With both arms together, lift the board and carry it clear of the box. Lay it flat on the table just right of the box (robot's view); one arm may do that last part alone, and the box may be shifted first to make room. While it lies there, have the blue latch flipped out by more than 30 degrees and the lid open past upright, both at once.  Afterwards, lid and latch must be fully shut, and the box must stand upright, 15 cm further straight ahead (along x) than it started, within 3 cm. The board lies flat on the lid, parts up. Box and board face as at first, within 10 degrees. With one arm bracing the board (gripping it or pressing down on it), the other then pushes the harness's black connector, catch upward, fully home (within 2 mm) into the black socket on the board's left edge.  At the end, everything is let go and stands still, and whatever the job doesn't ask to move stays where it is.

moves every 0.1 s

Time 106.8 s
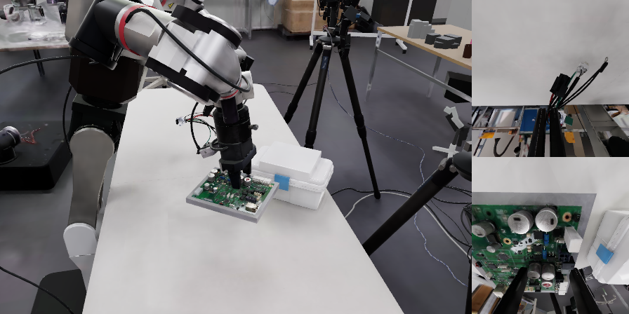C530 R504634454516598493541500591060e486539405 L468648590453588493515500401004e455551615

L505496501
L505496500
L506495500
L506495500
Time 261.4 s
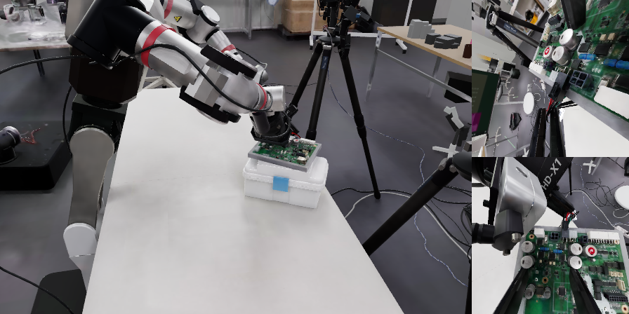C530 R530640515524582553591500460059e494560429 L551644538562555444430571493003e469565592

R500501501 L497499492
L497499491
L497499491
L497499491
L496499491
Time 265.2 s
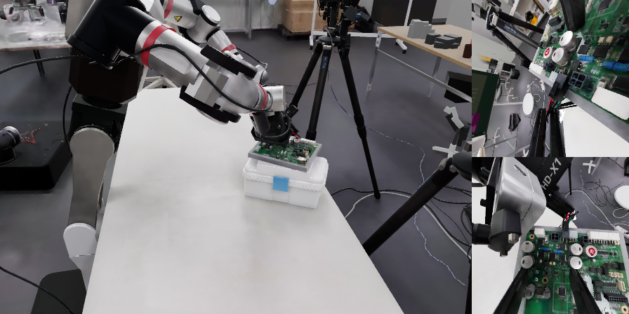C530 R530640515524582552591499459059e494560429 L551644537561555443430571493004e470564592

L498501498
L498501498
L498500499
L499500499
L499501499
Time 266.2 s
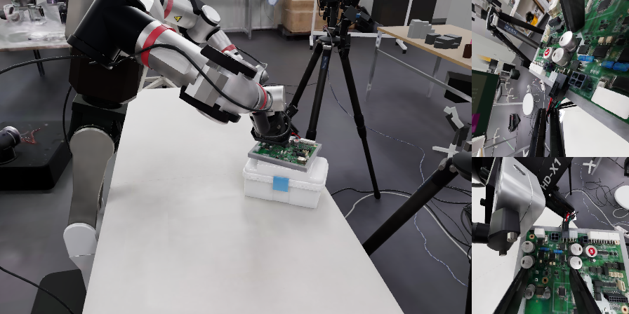C530 R530640515524582552591500459059e494560429 L551644537561555443430571492004e470565592

L501501503501499500497
L501501504
R499501499 L501501504
L501501504
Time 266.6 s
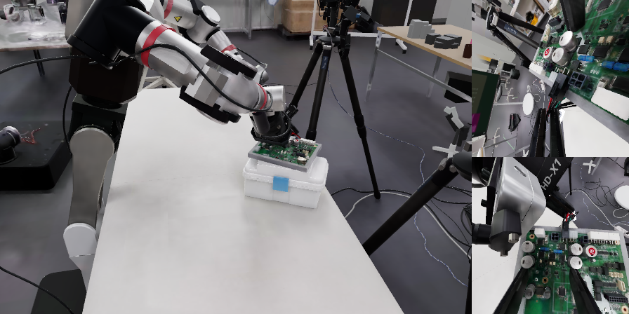C530 R530640515524582552591500459059e494560429 L551644537561555443430571492003e470565592

L501501504
L501501504
L501501504
L501501504
L501501504
L501501504
L501500503
L501500503
L500501503
L500501503
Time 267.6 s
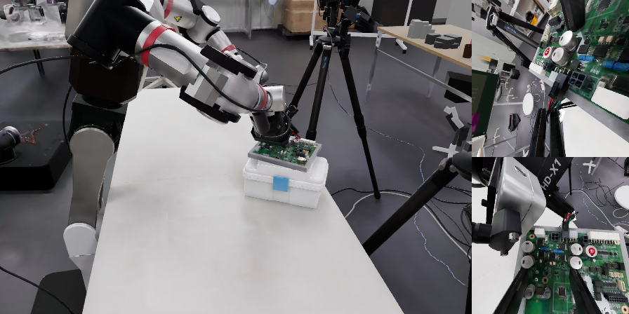C530 R530640515524582553591500459059e494560429 L551644538562555443430571492003e470565592

L501500502
L500500499
hold
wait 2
L500500499500501499497
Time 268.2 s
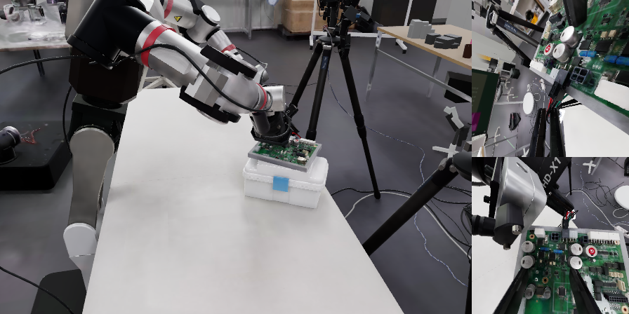C530 R530640515524582553591500459059e494560429 L552644538562555444430571492003e470565592

L501500500499502499497
L502500501498502499497
L502500502499502498497
L502500502499502498497
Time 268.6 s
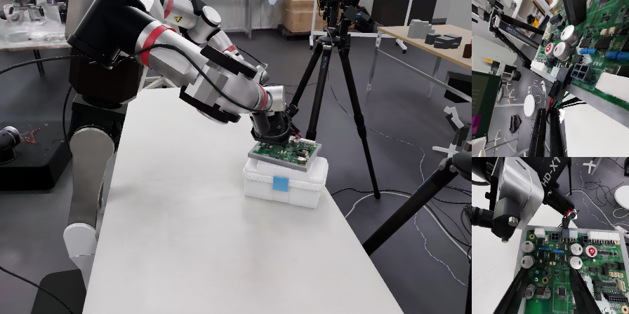C530 R530640515524582553591500459059e494560429 L552644539561553441431572493003e470565591

L502500502498501498497
L502500502498501498497
L502500502498502498497
hold
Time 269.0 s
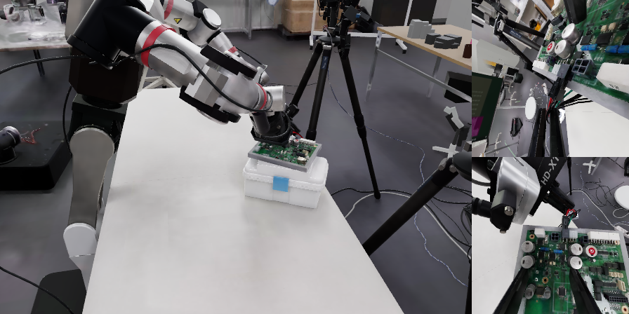C530 R530640515524582553591500459059e494560429 L553644539561549438433573492003e470566589

hold
hold
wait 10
L500500499500500501497
L500500499501500502497
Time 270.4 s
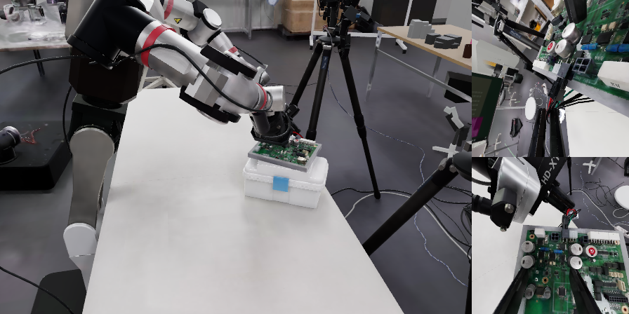C530 R530640515524582553591500459059e494560429 L553644539561550438432573492003e471566588

hold
L500500499501500502497
L499500499
L499500498
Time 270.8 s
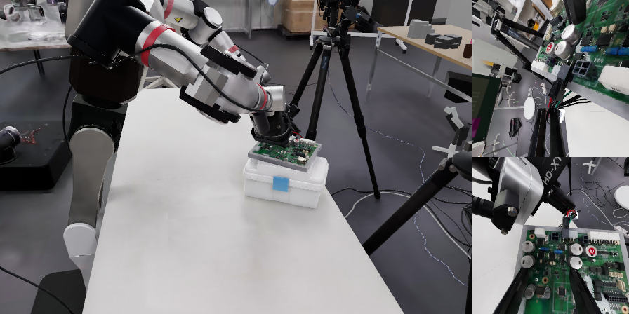C530 R530640515524582553591500459059e494560429 L553644539560551439431572493003e471565589

L499500497
L499500496
L498500496
L498500495
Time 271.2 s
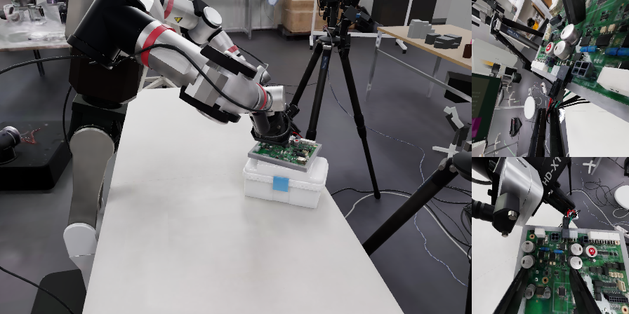C530 R530640515524582553591500459059e494560429 L553644539560552439431572494003e471565589

L498500495
L499500497
L500500497
L500500498
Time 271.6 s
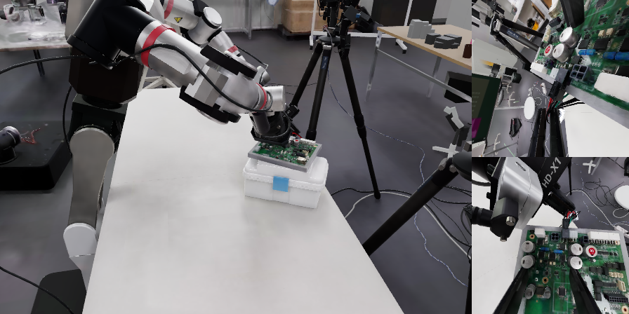C530 R530640515524582553591500459059e494560429 L552644538560552439431572493003e471565589

L499500498
hold
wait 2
L500500498
L499500497
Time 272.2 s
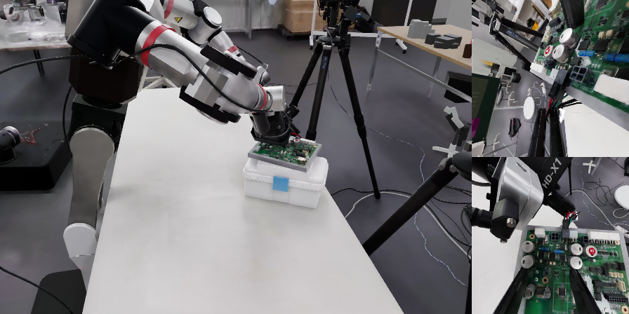C530 R530640515524582553591500459059e494560429 L552644538560552439431572493003e471565589

L499500496
L499499496
R500501500 L498499496
L498499495498501500497
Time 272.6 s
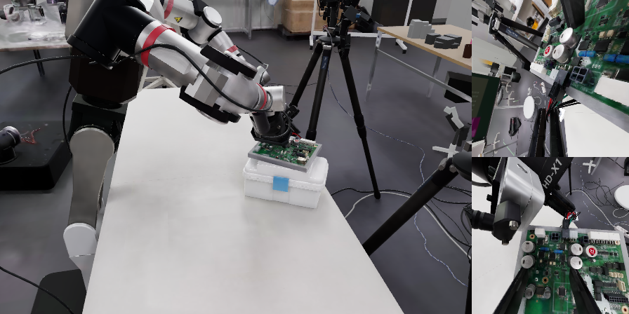C530 R530640515524582552591500459059e494560429 L552644537560552440431572493003e471565589

R500501501 L498499494
L498499494
L498499493
L498499493
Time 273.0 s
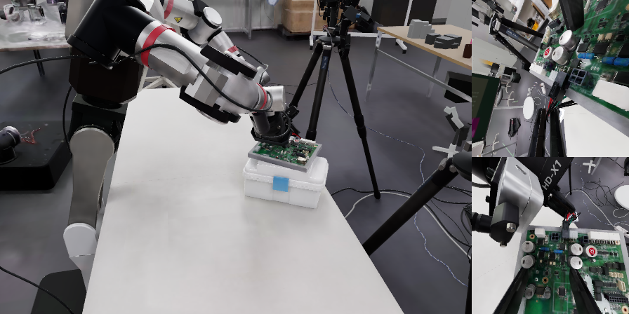C530 R530640515524582553591500459059e494560429 L552645537560552439431572493003e471565589

L497498493
L497498493
L498499493
L498499493
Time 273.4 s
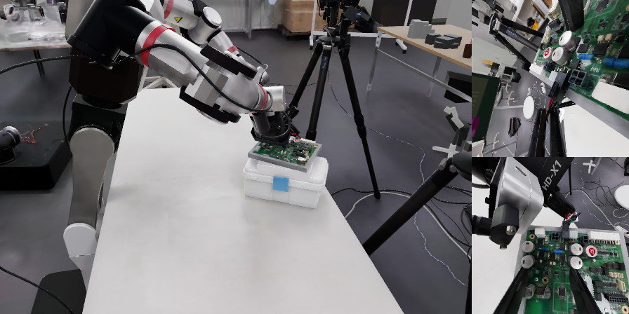C530 R530640515524582553591500459059e494560429 L552645537560552440431572493003e471565589

L498499493
L498499493
L498499493
L498499493
L498498493
L498498493
L498499493
L498499493
L498499493
L498498493
L498498493
L498499493
L498499493
R500501502 L497498491498503500497
R500501502 L497498490498503500497
R500501502 L497498490498502499497
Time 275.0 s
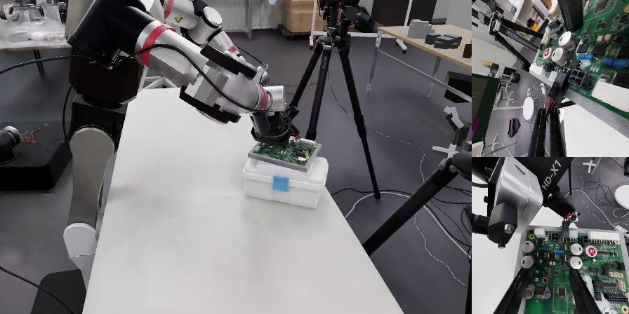C530 R530640515524582552591500459059e494560429 L552644537560552439431572493003e471565589

R500499501 L497497488498502499497
R500499502 L496497487498502500497
R500500502 L496497486497503500497
R500500502 L496497487497503500497
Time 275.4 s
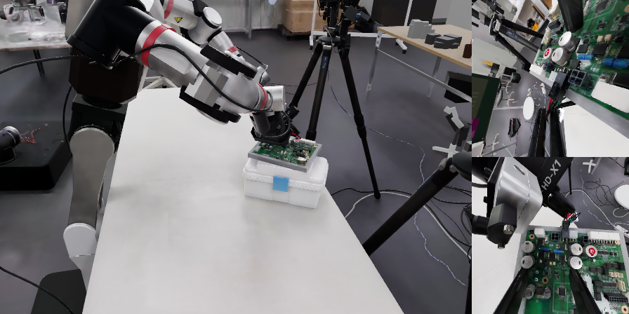C530 R530640515524582552591500459059e494560429 L552644537560552439431572493003e471565589

R500500502 L496497487498503500497
R500499502 L496497488
R500499502 L497498489
L497498490498502500497
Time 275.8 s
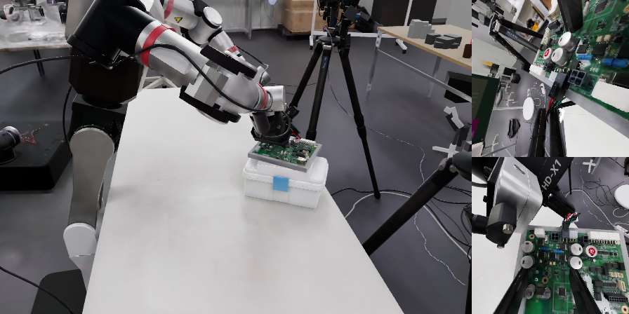C530 R530640515524582552591500459059e494560429 L552644537559552439430571493003e471565589

R500499502 L497498492
R499499501 L498498492499501500497
L498498492
L498498494
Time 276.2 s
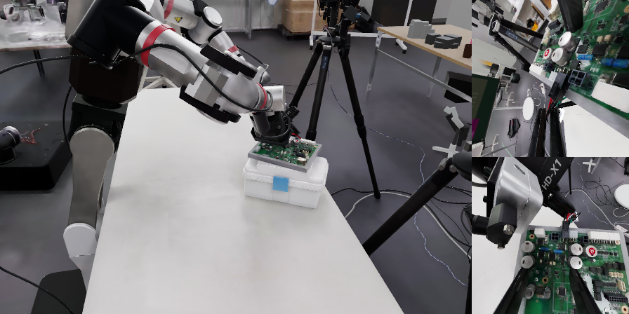C530 R530640514524582552591500459059e494560429 L552644536559552439430571493003e471565589

L498499495
L499499496
R500499501 L499499497499500499497
L500499498
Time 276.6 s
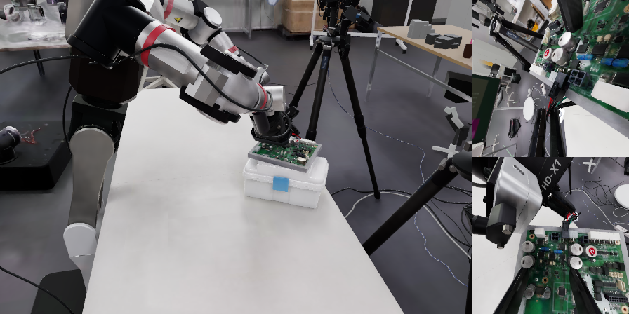C530 R530640514524582552591500459059e494560429 L552644536560552439431572493003e471565589

L499500498
L499500498
L499499498
L500499498
L499499498
L500499498
L500499498
L500500498
hold
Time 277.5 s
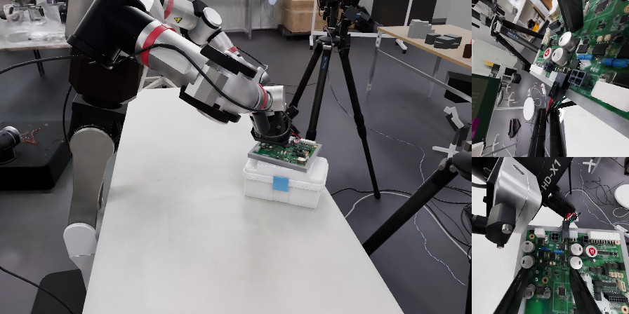C530 R530640514524582552591500459059e494560429 L552644536560551438431572493003e471565589

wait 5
R500499500 L500500499
L500500500501500501497
R499499500 L500500501
L501500503
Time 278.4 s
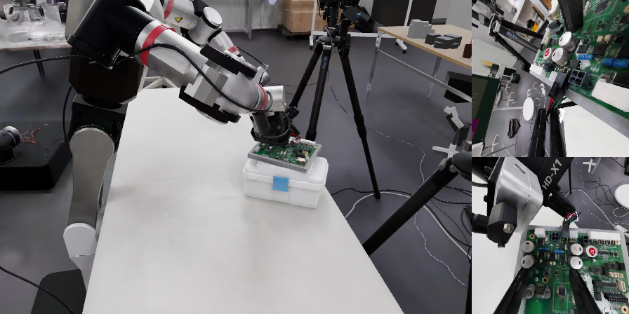C530 R530640514524582552591500459059e494560428 L552644536559552438430571493003e471565589

R500499500 L501501504501499500497
R500499500 L502501505
L501501505
L501501505
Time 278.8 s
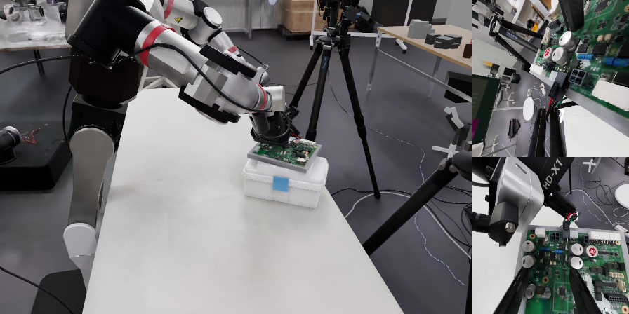C530 R530640514523582552591500459059e494560428 L552644536559552438431572493003e471565589

L501501505
L501501505
L501501505
L501501504
L501501503
L501501503
L501501503
L501500502
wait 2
L500500499
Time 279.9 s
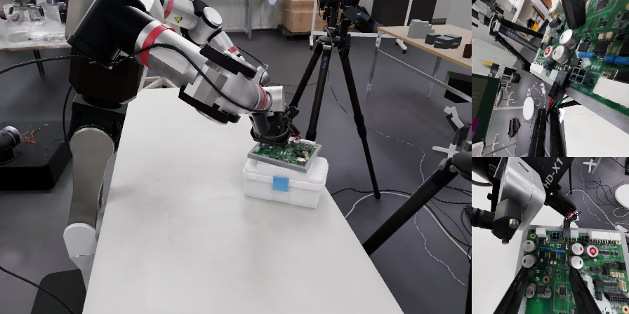C530 R530640514523582552591500459059e494560428 L552645536560552439430572493003e471565589

L499499497
L498499495499501500497
R501500501 L497498493
L497499492498502500497
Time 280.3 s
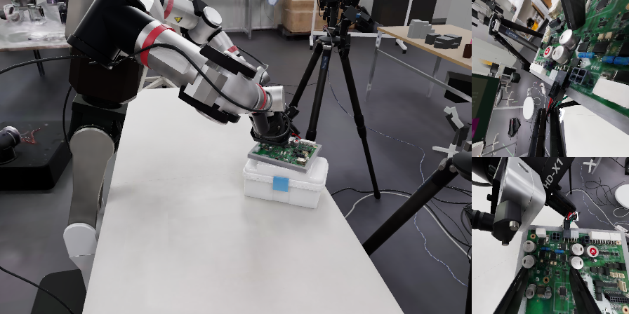C530 R530640514523582552591500459059e494560428 L552644536560552439430571493003e471565589

R501500502 L497498491
R501500503 L496498489498502499497
R501501503 L496497487498502499497
R500501503 L496497488498502500497
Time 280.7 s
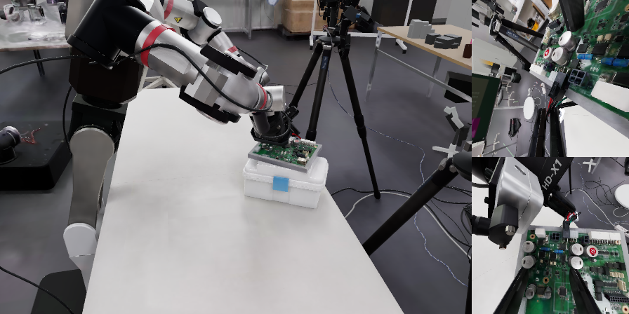C530 R530640514524582552591500459059e494560428 L552644536560552439431572493003e471565589

R500501503 L495498486497503500497
R500500503 L494497484497503500497
R500500503 L494497483497503500497
R500501503 L494497483497503500497
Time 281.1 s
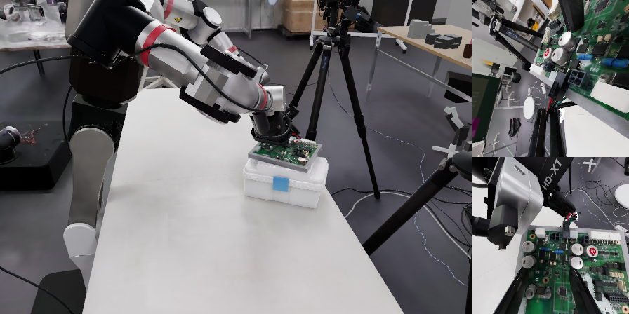C530 R530640514524582552591500459059e494560429 L552644536560552439431572493003e471565589

R500501503 L494497483497504500497
R500501503 L494497483497504500497
R500500500 L500500500500500500497
R500500500
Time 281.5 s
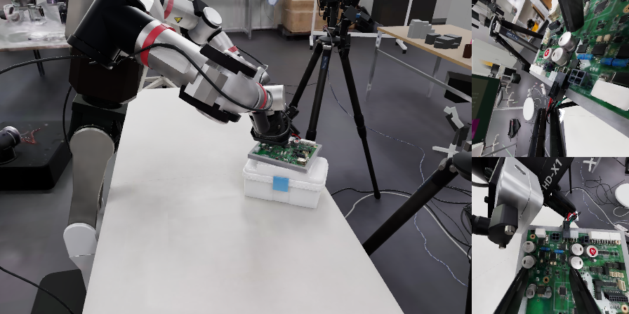C530 R530640514523582552591500459059e494560428 L552644536560552439431572493003e471565589

R501501502
L500499498
L499499497
L499500497
L499500497
R500501501 L499499498501500500497
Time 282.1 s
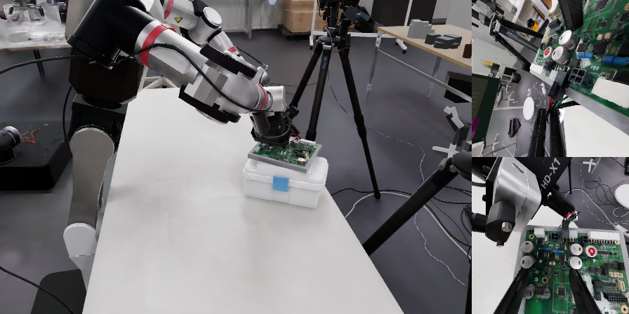C530 R530640514524582552591500459059e494560428 L552644536560552439431572493003e471565589

R500501501500501500500 L499499498
R500501500 L500498498502500500497
R500502500 L500498498503500500497
R500502499 L499498497
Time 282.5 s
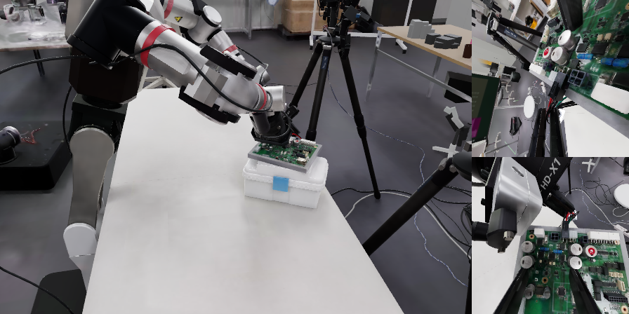C530 R530640514524582552591500458059e494560428 L552644536560554441431572495003e471564590

R500502500500501501500 L499498496
R500502500 L498499496
R500502500 L498499495
R500502500 L497498494
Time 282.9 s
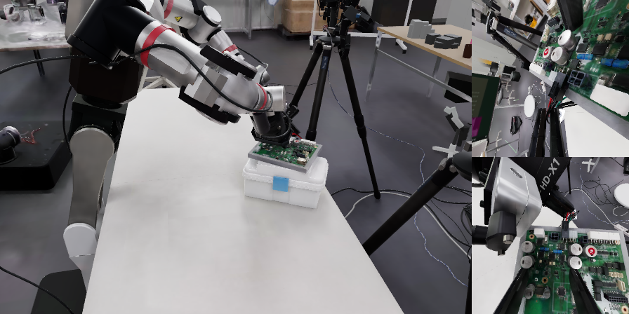C530 R530640514524582552591500458059e494560428 L552644536561554442431572495003e471564590

R500502500 L497498493
R500502500 L497498492
R500502500 L497498491
R500502500 L496498490499502500497
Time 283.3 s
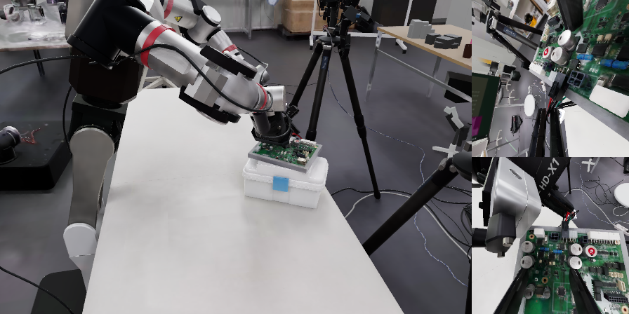C530 R531640514524582552591500458059e494560429 L552644536561555442431572495003e470564591

R500502500 L496498489499503500497
R500502500 L496498489498503500497
R500502500 L496498488498502500497
R500502500 L495498487
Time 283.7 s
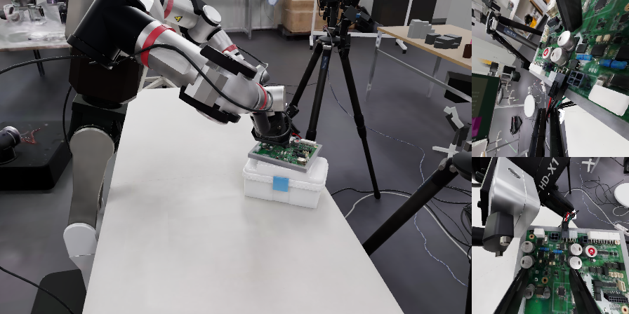C530 R531640514524582552591500458059e494560429 L552644536561554442431572495003e471564591

R500502500 L495498487
R500502500 L495498488498503500497
R500502501 L495498488498503500497
R500502500 L496498487
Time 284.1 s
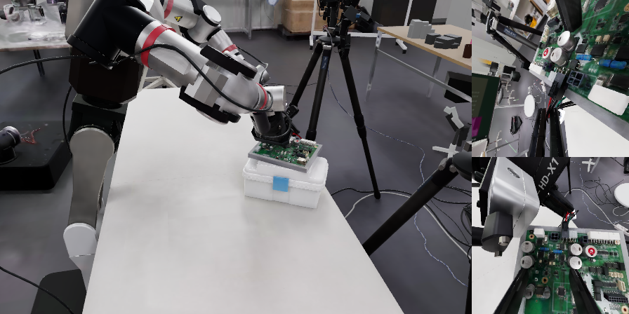C530 R531640514524582552591500458059e494560429 L552644536561554442431572495003e471564591

R500502500 L496498487
R500502500 L496498487
R500502500 L496498487
R500502500 L496498487
R500502500 L496498487
R500502500 L496498487
R500502500 L496498487
R500502500 L496498487
R500502500 L496498487
R500502500 L496498487
R500502500 L496498487
R500502500 L496498487498503500497
R500502500 L496498487497504500497
R500502500 L497498486497505500497
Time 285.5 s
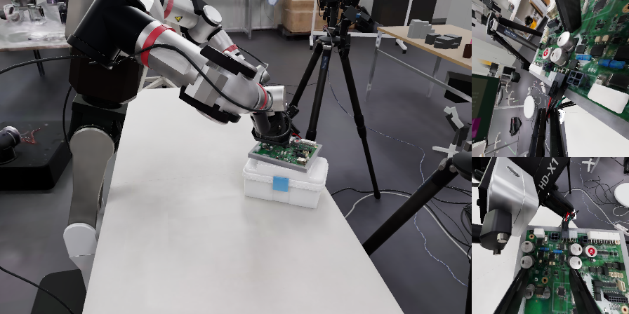C530 R531640514524582552591500458059e494560429 L552644536560554440431572495003e471564590

R500502500 L497498486497505500497
R500502500 L497498486498505499497
R500502500 L497498487497505499497
R500502500 L497498487497505500497
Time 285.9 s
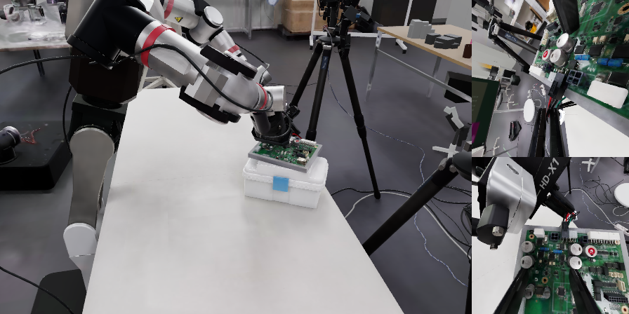C530 R531640514524582552591500458059e494560429 L552644536558552437431572496003e472564588

R500502500 L498498487497505500497
R500502500 L497498487498504499497
R500502500 L497498488498503499497
R499502500 L497498488
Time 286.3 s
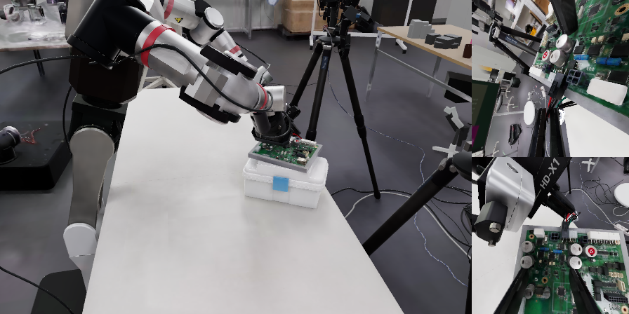C530 R531640514524582552591500458059e494560429 L552644536556551435431572497003e473565586

R499502500 L496498488
R499502500 L496498488
R499502500 L496498488
R499502500 L496498488
R499502500 L496498488
R499502500 L496498488
R499502500 L496498488
R499502500 L496498488
R499502500 L496498488
R499502500 L496498488
R499502500 L496498488
R499502500 L496498488
R499502500 L497498489
R499502500 L497498491499502500497
R499502500 L498499492
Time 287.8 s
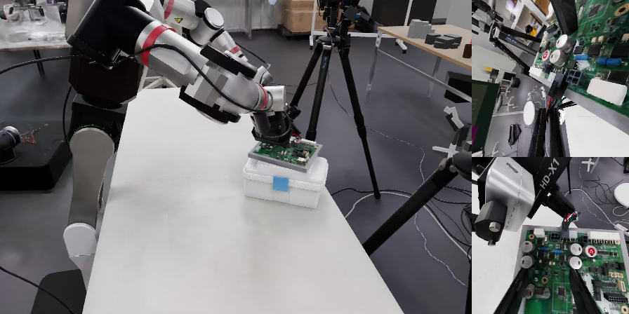C530 R531640514524582552591500458059e494560429 L552644536556551435431572497003e473565586

R499502500 L498499492500501500497
R499503499 L498499493
R499503499 L498499494
R499503499 L499499495
